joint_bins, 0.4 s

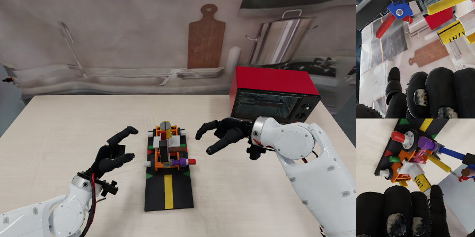R joints -79 -61 81 -99 -23 -15 50, 431 -95 210, -44 80 -40, -89 -32 34, 58, tips -28 -116 198, -19 -198 197, -4 -127 90, 6 -125 86, 10 -127 69. L joints 61 -33 -11 -96 -10 -33 54, 408 116 243, 3 -97 25, 100 3 1, 62, tips -49 119 192, -40 194 188, -11 134 94, -1 132 79, 10 126 67. Camera 93 -15 699, 68 1 -73, 0 -100 -2

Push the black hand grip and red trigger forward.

done
